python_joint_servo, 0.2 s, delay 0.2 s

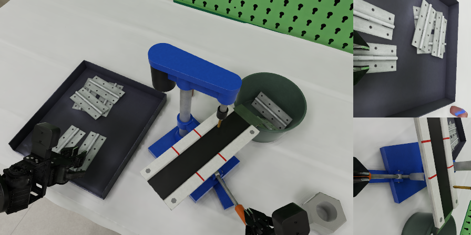R joints 11 -45 11 -123 -24 42 27, 409 -181 121, 49 59 -64, 77 -64 0, 0. L joints 29 26 2 -124 37 46 22, 377 293 41, 72 3 -69, 4 -100 0, 21. Camera 216 -96 772, 46 23 -86, 45 -89 0
right.servo_j([0.194, -0.793, 0.200, -2.142, -0.421, 0.725, 0.474])
right.gripper.move(0.000)
left.servo_j([0.504, 0.451, 0.043, -2.172, 0.646, 0.805, 0.376])
left.gripper.move(0.021)

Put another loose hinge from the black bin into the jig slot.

left.servo_j([0.478, 0.444, 0.016, -2.106, 0.621, 0.767, 0.356])
left.gripper.move(0.022)
